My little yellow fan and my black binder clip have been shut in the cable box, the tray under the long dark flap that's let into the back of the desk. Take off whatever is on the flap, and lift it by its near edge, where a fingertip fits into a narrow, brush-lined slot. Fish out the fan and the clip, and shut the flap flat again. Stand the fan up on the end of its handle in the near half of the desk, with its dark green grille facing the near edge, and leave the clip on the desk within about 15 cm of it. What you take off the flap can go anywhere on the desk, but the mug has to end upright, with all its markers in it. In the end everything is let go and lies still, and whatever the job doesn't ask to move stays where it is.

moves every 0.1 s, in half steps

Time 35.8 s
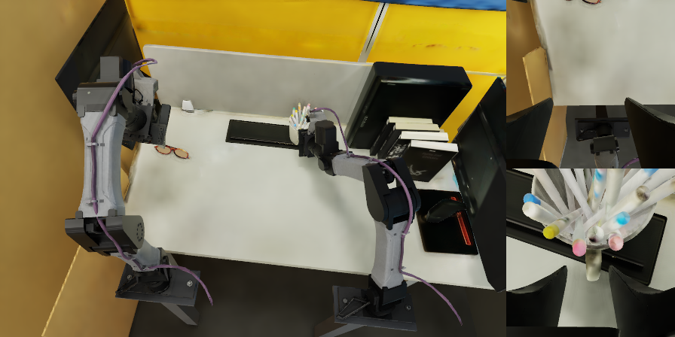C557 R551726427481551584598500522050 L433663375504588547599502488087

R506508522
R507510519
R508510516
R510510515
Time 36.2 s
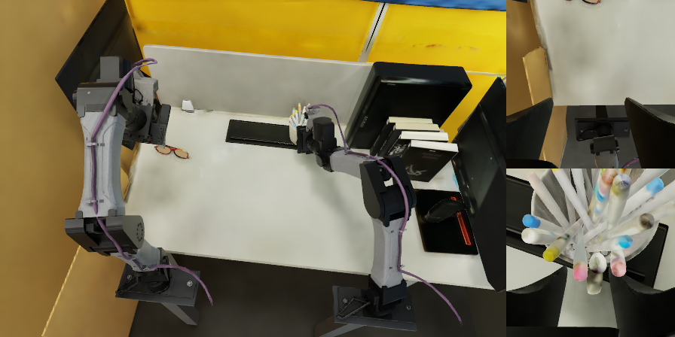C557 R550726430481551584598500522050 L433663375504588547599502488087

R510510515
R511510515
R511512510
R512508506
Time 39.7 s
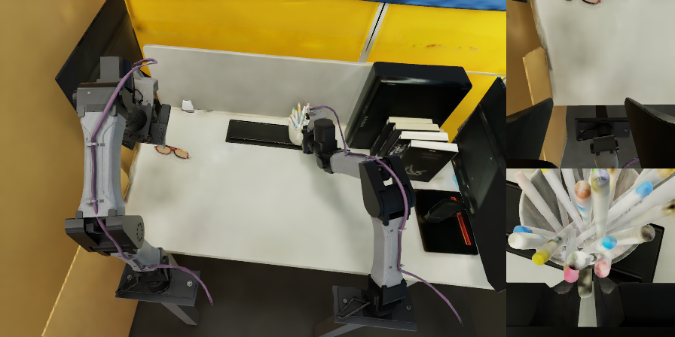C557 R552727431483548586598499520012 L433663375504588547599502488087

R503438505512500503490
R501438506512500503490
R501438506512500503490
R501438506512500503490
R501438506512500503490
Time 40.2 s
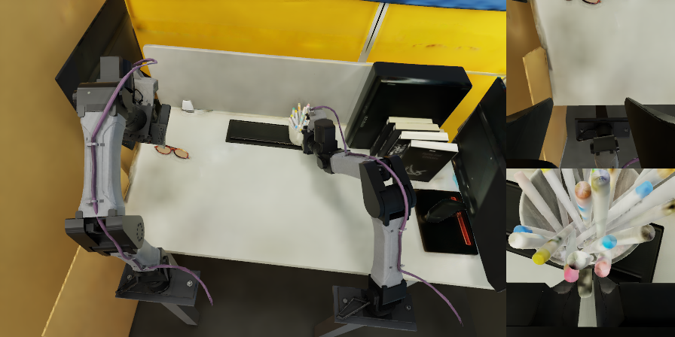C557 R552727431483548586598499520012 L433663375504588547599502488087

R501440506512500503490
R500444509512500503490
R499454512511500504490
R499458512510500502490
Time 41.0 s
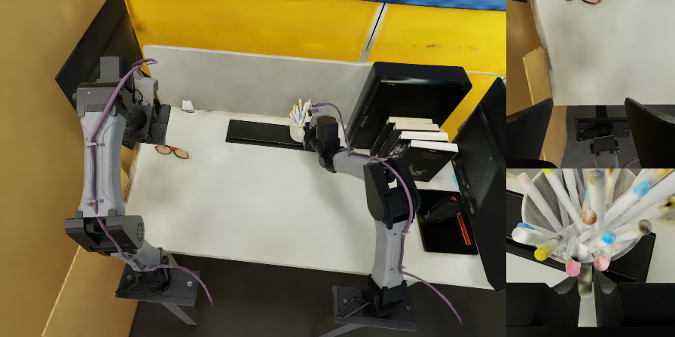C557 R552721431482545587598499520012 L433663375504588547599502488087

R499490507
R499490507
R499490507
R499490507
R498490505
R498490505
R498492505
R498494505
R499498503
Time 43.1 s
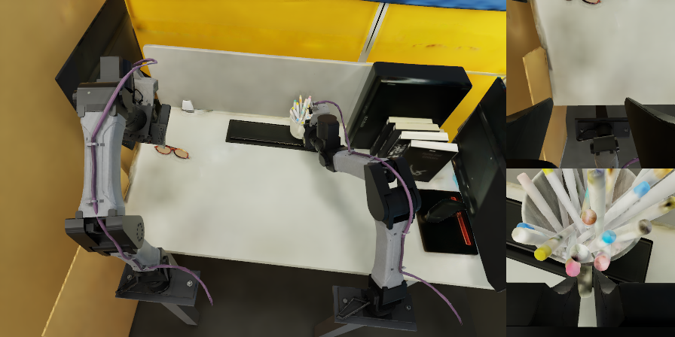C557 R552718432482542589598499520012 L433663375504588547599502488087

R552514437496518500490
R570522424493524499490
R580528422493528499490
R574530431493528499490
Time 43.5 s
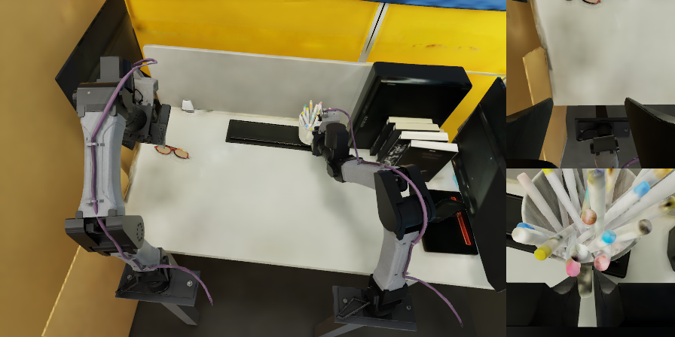C557 R559716424487541590599499515012 L433663375504588547599502488087

R573532430493528499490
R573532425492528502490
R567532428492526502490
R571532426492528502490
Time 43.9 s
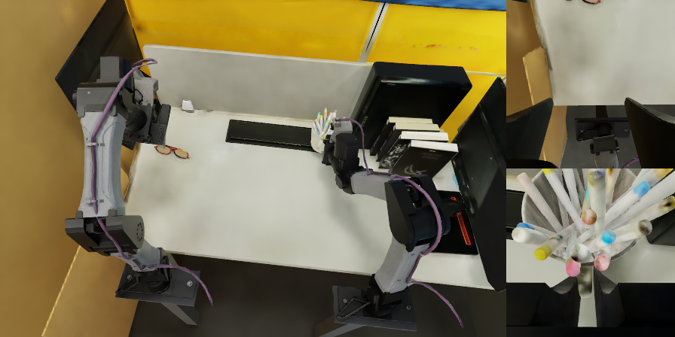C557 R569716413498541591600499503012 L433663375504588547599502488087

R573534425494530501490
R567536426491528500490
R570540424491530500490
R573540421491530500490
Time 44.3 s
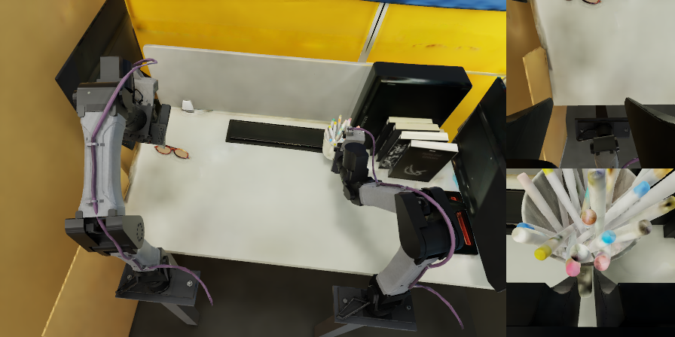C557 R577715404507540592600500492012 L433663375504588547599502488087

R570540424491528500490
R572540423491530500490
R573542421491530500490
R568542423489528501490
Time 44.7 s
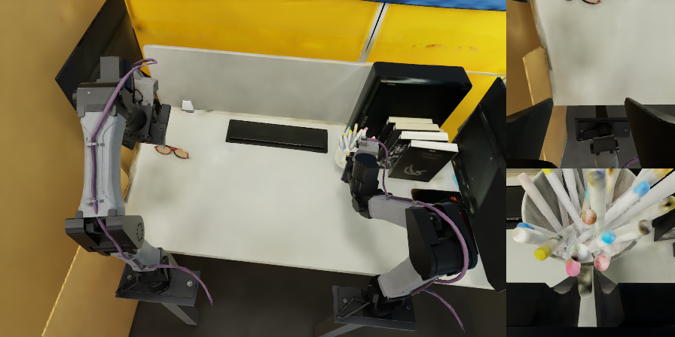C557 R587715395517539590598500482012 L433663375504588547599502488087

R571544422488530499490
R571546417488530499490
R567550417487528500490
R569554414487528500490
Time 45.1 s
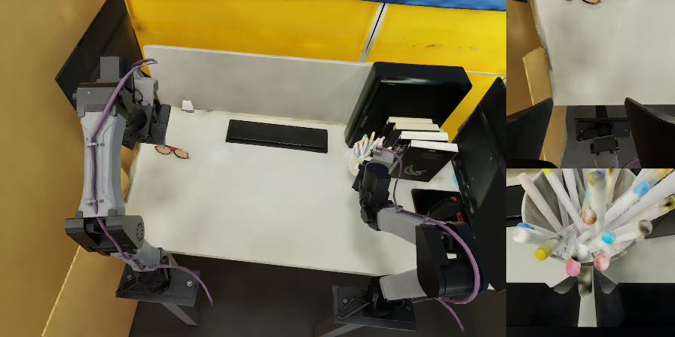C557 R596714386526538589596501471012 L433663375504588547599502488087

R571554413487530500490
R565554418485528501490
R566552415485528501490
R560554418485526501490
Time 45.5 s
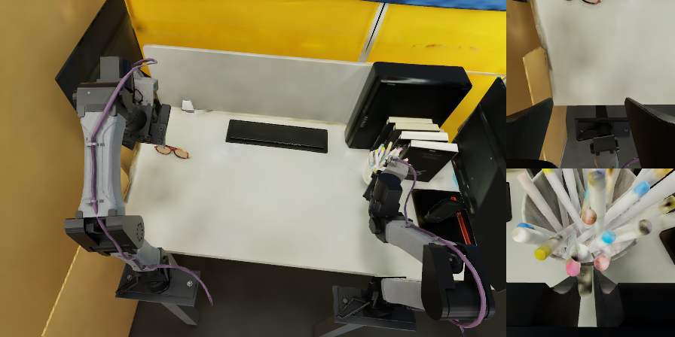C557 R605714377536537585592502461012 L433663375504588547599502488087

R558554421485526501490
R538556440485520501490
R529566449481516502490
R523576451479514503490
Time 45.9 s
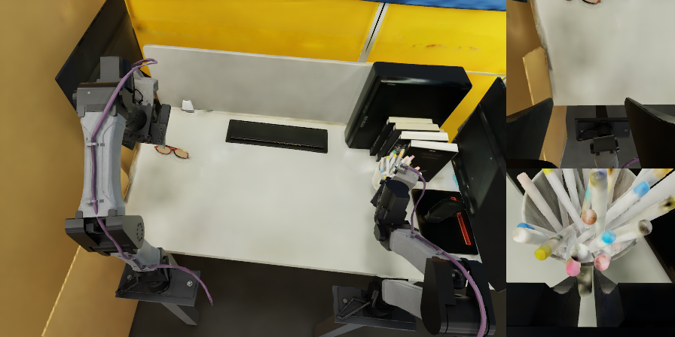C557 R611715372542537583589501454012 L433663375504588547599502488087

R521576452478512504490
R513578458478510506490
R508576465478508506490
R504582467478506506490
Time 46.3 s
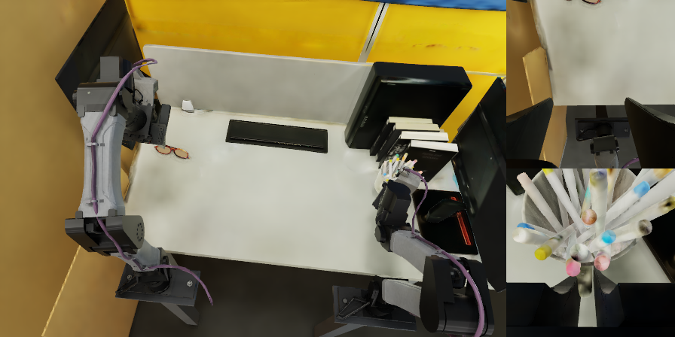C557 R612717371544539581588501452012 L433663375504588547599502488087

R504584467477504507490
R503584465477504507490
R503584465477504507490
R501578464478504506490
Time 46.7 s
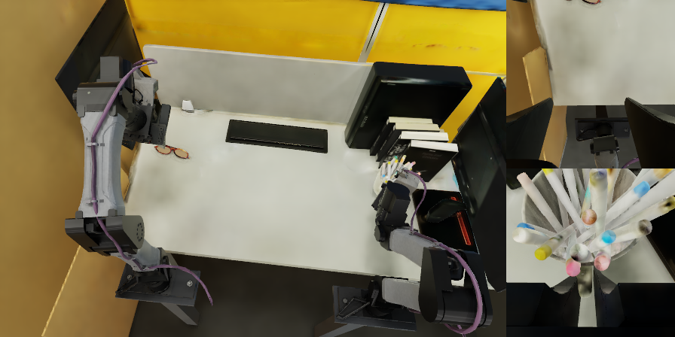C557 R613720371543541580588502452012 L433663375504588547599502488087

R501574464478506504490
R501568464479506503490
R501564464480506505490
R501560464482506504490
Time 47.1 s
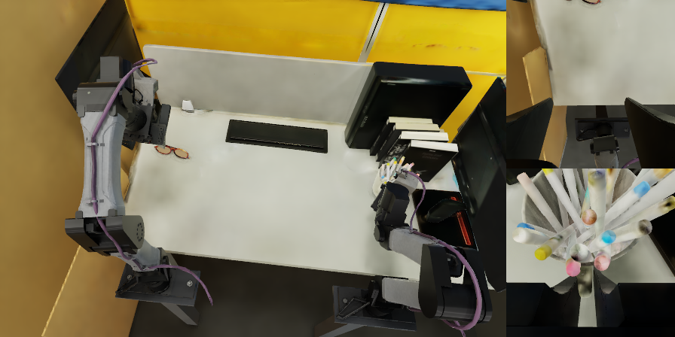C557 R613722370543543580588502452012 L433663375504588547599502488087

R501560466482506504490
R502552468483506501490
R503532479489504501490
R504520485493504499490
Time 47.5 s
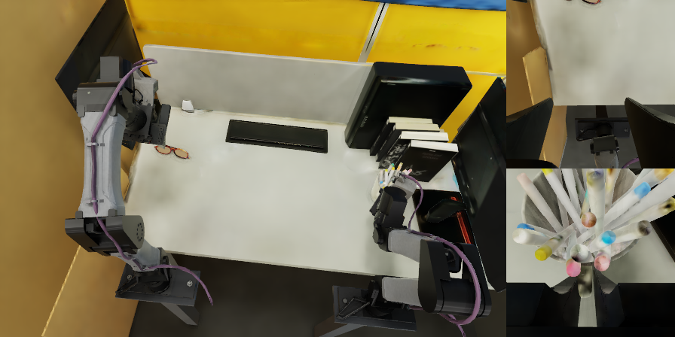C557 R613727368543547577587501451013 L433663375504588547599502488087

R502518486493502499490
R502518486493502499490
R500518487493502499490
R501516488494500501490
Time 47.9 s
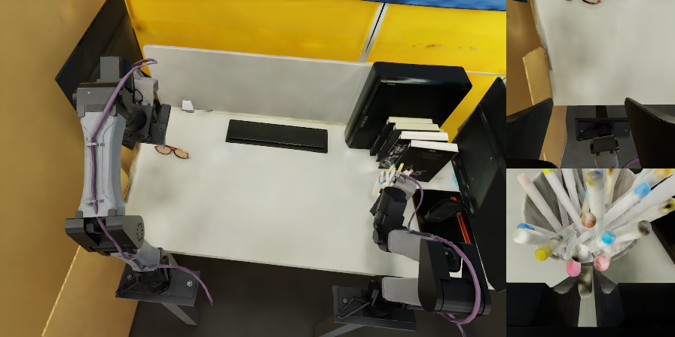C557 R613727368545546577586500450012 L433663375504588547599502488087

R501516488492500502490
R499516489492500502490
R497514490494498501490
R497514490494498501490
R497514490494498501490
R498512492
R497512493
R497512493
R497512493
R497510493
R497510495
R497510495
R497510495
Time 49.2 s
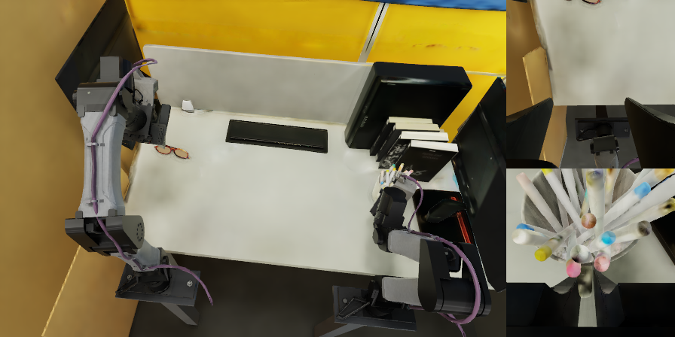C557 R613727367545547576586500450012 L433663375504588547599502488087

R497510495
R497504499
hold
hold
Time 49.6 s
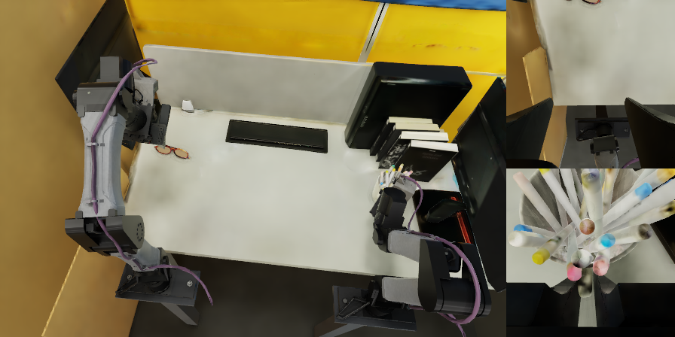C557 R613728367545547576586500450012 L433663375504588547599502488087

R497502499500500500540 L500500500500500500461
R497502499500500500540 L500500500500500500461
R500490509504500500531 L500500500500500500478
R504450540520500499500
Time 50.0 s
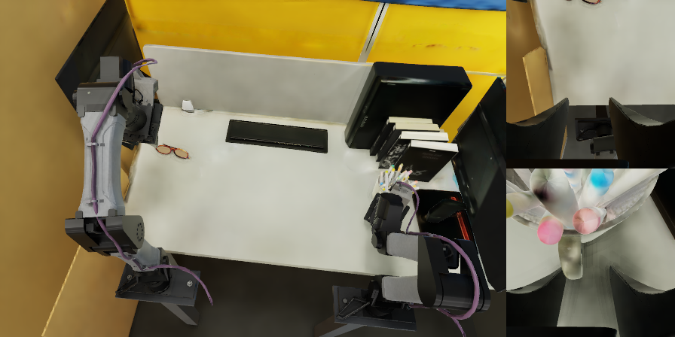C557 R613735361544555571586495450052 L433663375504588547599502488048

R504450540520500499500
R503454539520500499500
R502466528513500500500
R500484513
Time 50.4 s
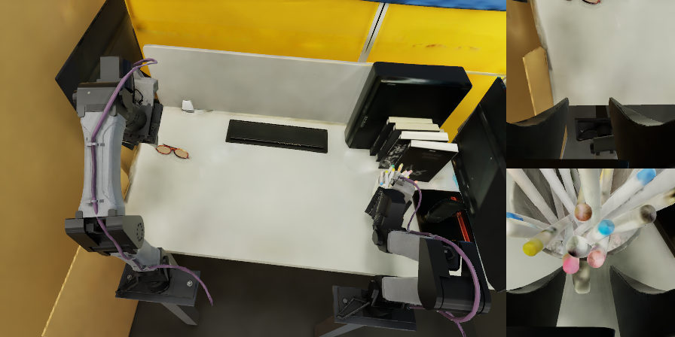C557 R613729366544549575587499450053 L433663375504588547599502488048

R496492500
R493498490
R487496477498500501500
R480500463495500503500
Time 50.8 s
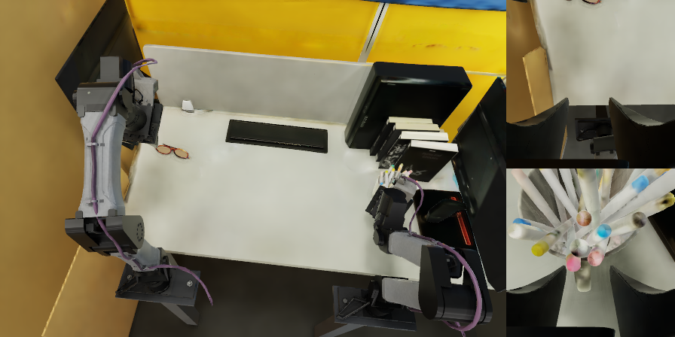C557 R612727365544549576587500450053 L433663375504588547599502488048

R470500446495500503500
R467502431492502502500
R467508431491504500500 L504504503
R468506442493504499500 L505506506
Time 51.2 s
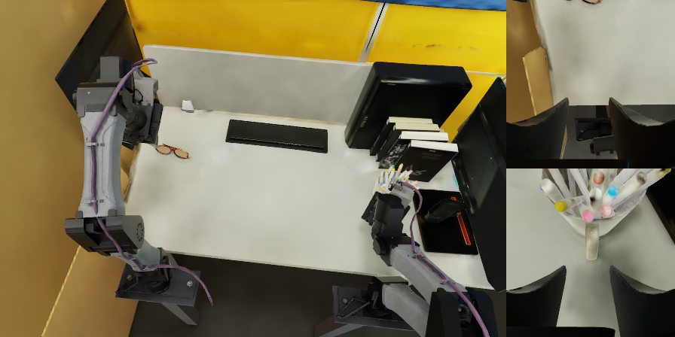C557 R605724357540552576588500453053 L433663375504588547599502488048

R463506469493496495500 L512516512502502499500
R458504491492486488500 L518524518
R450496515491476482500 L528532522503502496500
R443490529490470478500 L533534527505502497500
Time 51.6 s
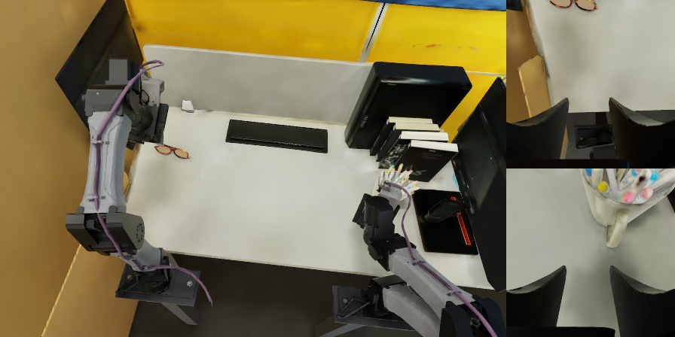C557 R596723357533552579593497463053 L435667380506587549599502485048

R457486527491476480500 L526526517
R456482532492472479500 L530530517505502497500
R449482538493466477500 L535534527508502498500
R457486531495472480500 L531530518
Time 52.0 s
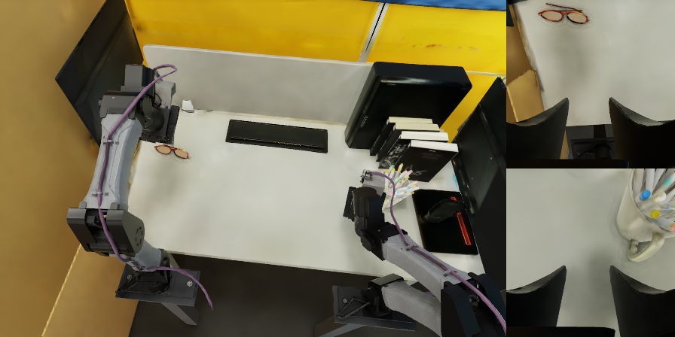C557 R588720363525552581597488477053 L441673385508585551598501482048

R454490538492466479500 L532536520503500496500
R448492545491460476500 L535542532507500497500
R442492559488452475500 L547552537505504497500
R442494563488448475500 L549556537503504496500
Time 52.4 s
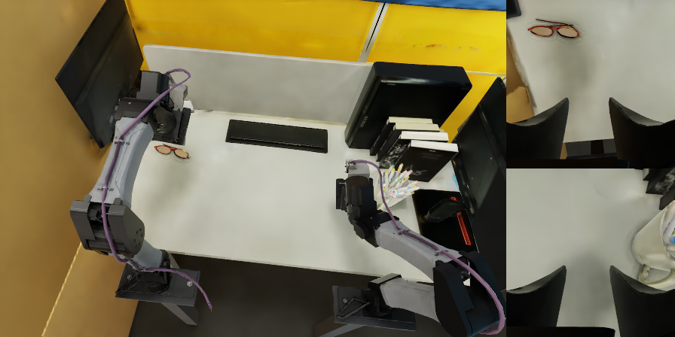C557 R581718371515554583598479495053 L448679391511582556598501479048

R448500567486446476500 L548560539503504496500
R453504569485444474500 L546568540501502497500
R462508574485444474500 L548570539501502497500
R470510576486444476500 L548568539501504497500
